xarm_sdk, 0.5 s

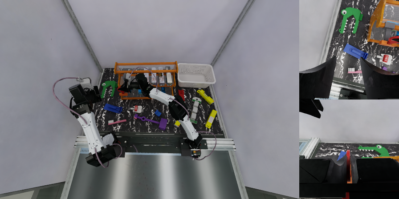R 345 264 243, -5 100 -1, 100 5 1, 6. L 246 403 297, 80 19 -57, 23 -97 0, 58. Camera -152 17 975, 49 2 -87, 3 -100 -1
right.set_servo_cartesian([344.7, 263.6, 243.4, 136.0, -88.9, 136.9])
right.set_gripper_position(57)
left.set_servo_cartesian([246.2, 402.9, 296.7, -179.9, -55.3, 13.2])
left.set_gripper_position(582)

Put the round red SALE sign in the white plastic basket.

right.set_servo_cartesian([348.7, 261.0, 284.6, 60.9, -85.8, 211.4])
right.set_gripper_position(0)
left.set_servo_cartesian([246.0, 403.0, 296.9, -179.8, -55.4, 13.2])
left.set_gripper_position(588)
